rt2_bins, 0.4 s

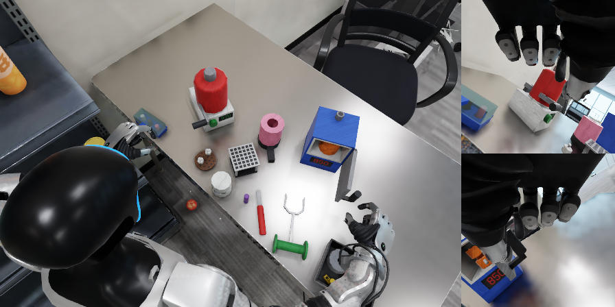R 260 -407 111, 63 61 -48, -72 69 -7, 27, tips 12 -83 137, 12 -125 135, 15 -88 86, 26 -92 78, 38 -100 70. L 288 101 138, 32 -79 -52, 91 12 39, 19, tips 7 87 129, 6 123 129, 11 95 81, 26 99 78, 41 102 69. Camera 1 -184 781, 43 13 -89, 28 -96 0

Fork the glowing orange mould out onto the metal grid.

0 115 151 124 78 156 131 151 127 130 129 128 126 128 128 128 128 128 128 128 128 128 128 128 128 128 128 128 128 195 128 128 128 128 128 128 128 128 128 128 128 128 128 128 128
